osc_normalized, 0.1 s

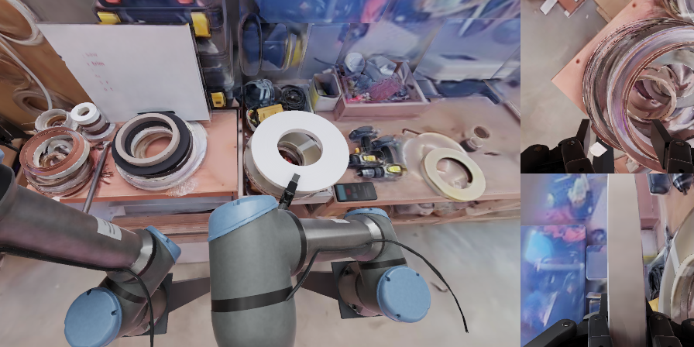R 339 -153 174, 87 -49 -1, -1 1 -100, 26. L 438 745 231, 0 0 -100, 73 -68 0, 55. Camera 72 1 808, 42 -5 -91, -6 -100 3

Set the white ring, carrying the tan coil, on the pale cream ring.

[-0.060, 0.048, -0.022, -0.002, 0.000, -0.006, 1.00, 0.000, 0.000, 0.000, 0.000, 0.000, 0.000, -0.25]
